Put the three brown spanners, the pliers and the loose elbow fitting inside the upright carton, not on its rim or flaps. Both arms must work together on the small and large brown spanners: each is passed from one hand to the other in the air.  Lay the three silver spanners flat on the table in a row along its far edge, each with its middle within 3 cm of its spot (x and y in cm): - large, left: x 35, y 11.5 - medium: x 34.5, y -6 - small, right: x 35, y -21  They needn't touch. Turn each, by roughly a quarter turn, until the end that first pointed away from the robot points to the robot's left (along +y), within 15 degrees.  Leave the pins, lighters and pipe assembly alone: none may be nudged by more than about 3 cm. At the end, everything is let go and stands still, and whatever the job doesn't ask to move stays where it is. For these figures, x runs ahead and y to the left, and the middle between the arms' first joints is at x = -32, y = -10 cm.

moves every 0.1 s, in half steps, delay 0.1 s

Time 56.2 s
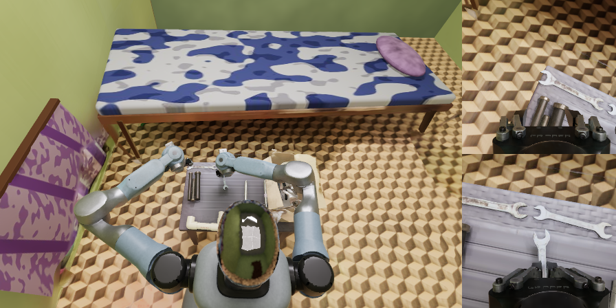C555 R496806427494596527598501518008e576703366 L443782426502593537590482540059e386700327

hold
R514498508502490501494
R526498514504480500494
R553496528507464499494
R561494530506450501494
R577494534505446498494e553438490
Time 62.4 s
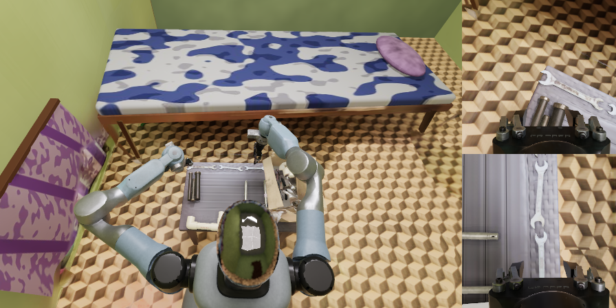C555 R539793447487599499503501600060e576687366 L443782426502593537590482540059e386700327

done
